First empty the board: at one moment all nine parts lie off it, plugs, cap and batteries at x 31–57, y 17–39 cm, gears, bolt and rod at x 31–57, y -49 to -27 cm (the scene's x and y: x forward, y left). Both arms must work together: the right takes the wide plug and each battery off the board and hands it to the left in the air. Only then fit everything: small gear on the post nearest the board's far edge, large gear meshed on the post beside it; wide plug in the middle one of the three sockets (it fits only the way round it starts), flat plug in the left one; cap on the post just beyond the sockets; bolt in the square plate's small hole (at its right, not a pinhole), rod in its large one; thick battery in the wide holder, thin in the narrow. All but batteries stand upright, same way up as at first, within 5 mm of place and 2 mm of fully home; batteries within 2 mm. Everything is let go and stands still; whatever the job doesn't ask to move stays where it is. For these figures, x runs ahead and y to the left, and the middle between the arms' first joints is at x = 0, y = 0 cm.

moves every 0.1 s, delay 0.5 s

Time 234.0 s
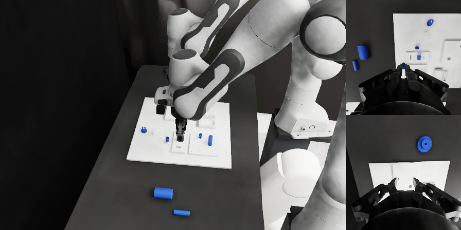C540 R510698528503600498599497486050e592560501 L505697454500600504514496599009e576562394

R534510533503498502500 L492526508
R530515528502498502500 L492519507
R525517523502498502500 L492512507
R519517518502499502500 L493509507
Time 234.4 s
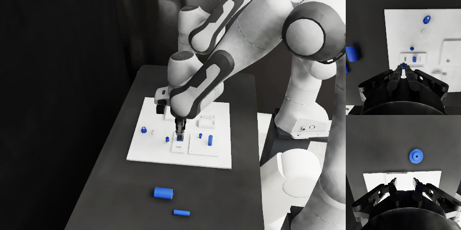C540 R520698539503600498599497486050e596559504 L505704459501600502514497599009e572565399

R514516514 L493508506
R509517511 L494509505
R506517509 L495509505
R505517508 L496507503
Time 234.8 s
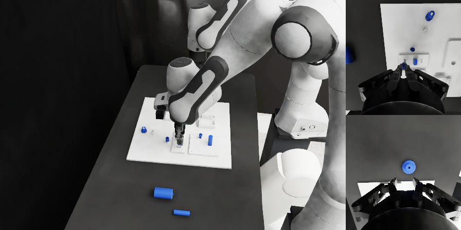C540 R530701549502600499599497487050e598558506 L504709459502600502514498599009e569568401

R504516508 L497505502
R504516507 L498502500
R504516507 L498499499
R504515506 L499497498
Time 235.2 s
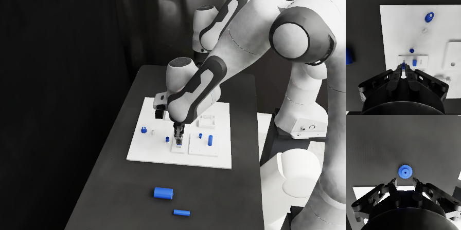C540 R533704551502600498599498487050e597559507 L504710460501600502513498599009e568568402

R503512505 L500497498
R502509504 L501498498
R501507503 L502498498
R500506503 L502498499
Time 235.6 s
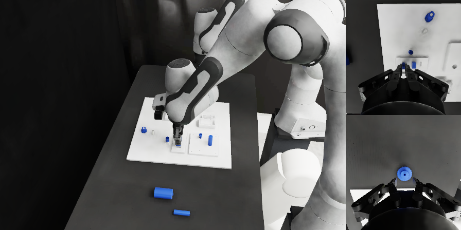C540 R534707552502600499599498487050e595560508 L503712461501600501513499599009e566570404

R500505502 L502498499
R501504501 L502498498
R501502501 L502498498
L501498498
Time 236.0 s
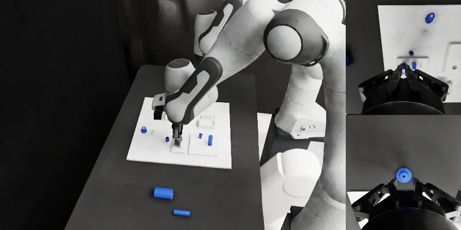C540 R534709553502600499599498487050e593560508 L502711461501600501513499599009e566570404

L502498498
L502498498
L502499498
L502499498
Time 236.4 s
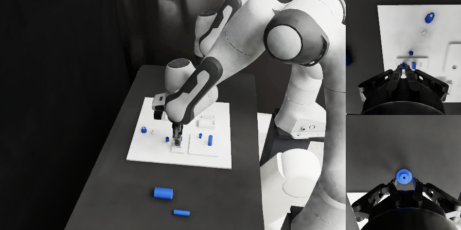C540 R534710553501600500599499487050e592561508 L503711461501600501513499599009e566570404

hold
hold
hold
hold
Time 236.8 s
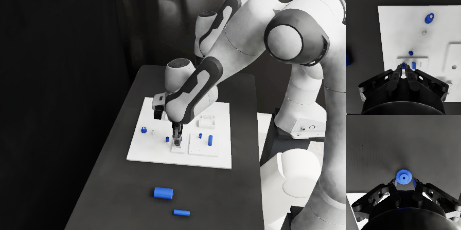C540 R534710554501600500599499487050e592561508 L503711461501600501513499599009e567570403

hold
L500502501
L500504501
L500505501
